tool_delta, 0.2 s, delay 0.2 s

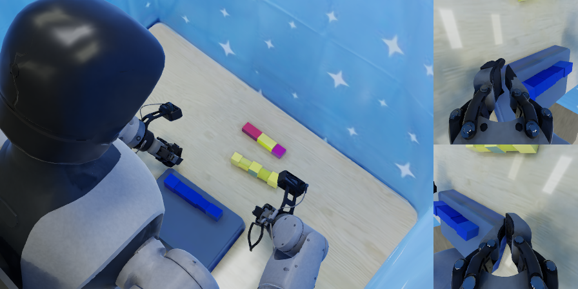R 111 1301 522, -29 75 60, 80 53 -28, 0. L -105 1304 673, 65 75 -6, 54 -52 -66, 0. Camera 1369, 0 88 48, 100 0 0

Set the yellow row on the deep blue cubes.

R585551521502516484500 L574518562502521508500
